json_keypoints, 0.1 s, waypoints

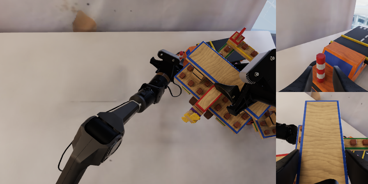R 311 -175 363, 66 48 -57, 67 -73 16, 63. L 556 -112 104, 81 -52 -26, -54 -84 -1, 28. Camera 10 47 845, 48 0 -88, -1 -100 0
{"right": {"points": [231.8, -233.3, 431.4, 283.7, -144.9, 356.4, 339.1, -205.5, 369.4]}, "left": {"points": [458.6, -49.3, 136.2, 543.0, -132.0, 104.3, 569.1, -91.4, 104.7]}}

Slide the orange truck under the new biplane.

{"right": {"points": [231.2, -232.5, 431.5, 297.1, -159.2, 359.6, 325.7, -191.2, 366.3]}, "left": {"points": [473.2, -59.6, 130.6, 557.8, -142.4, 99.2, 584.2, -101.1, 99.7]}}
